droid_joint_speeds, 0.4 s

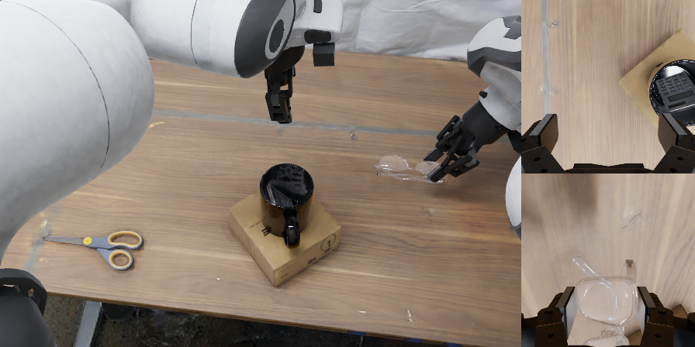R joints -2 37 -9 -94 33 109 21, 615 -257 95, -20 48 -85, -97 1 23, 44. L joints -6 -4 -13 -120 -7 129 29, 546 42 333, 19 -14 -97, -98 -2 -19, 76. Camera 23 24 878, 56 6 -82, 11 -99 0

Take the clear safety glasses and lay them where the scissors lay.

[-0.02, 0.15, 0.02, 0.04, 0.02, 0.10, -0.05, 0.96, 0.00, 0.00, 0.00, 0.00, 0.00, 0.00, 0.00, 0.11]
